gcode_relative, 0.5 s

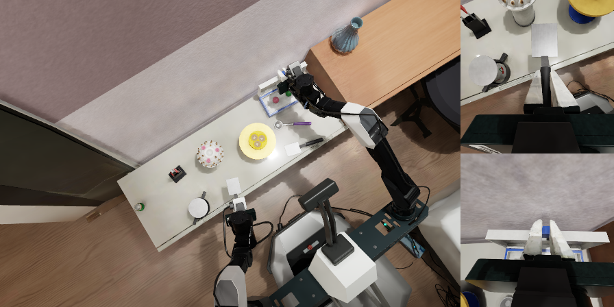R 644 -269 140, 88 -12 -46, -14 -99 0, 14. L 332 180 145, 60 -25 -76, -40 -92 -1, 16. Camera 350 197 1418, 12 -8 -99, -59 -81 0

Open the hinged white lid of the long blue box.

T1 G91 G1 X-0.2 Y0.2 Z-0.6 A0.0 B0.1 C0.1 S35.1
T2 G91 G1 X0.0 Y0.0 Z0.0 A0.0 B0.0 C0.0 S0.0
